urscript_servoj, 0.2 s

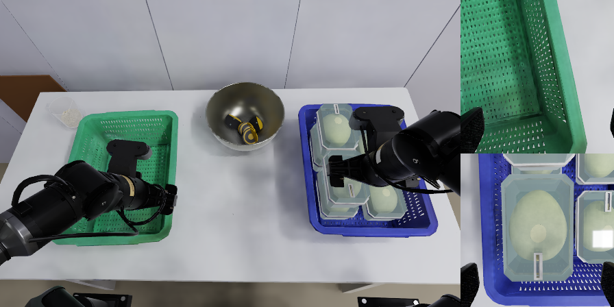R joints 26 72 -55 -10 64 30, 244 -218 213, 25 0 -97, 0 -100 0, 96. L joints -31 68 -40 9 46 -27, 222 201 171, 32 -5 -95, -17 -99 0, 99. Camera 1 5 728, 50 4 -87, 2 -100 -4
servoj([0.4591, 1.2501, -0.9683, -0.1809, 1.1248, 0.5197]) # right
rq_move(9) # right
servoj([-0.5379, 1.1934, -0.6936, 0.1596, 0.8103, -0.4649]) # left
rq_move(1) # left

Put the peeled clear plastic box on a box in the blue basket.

halt
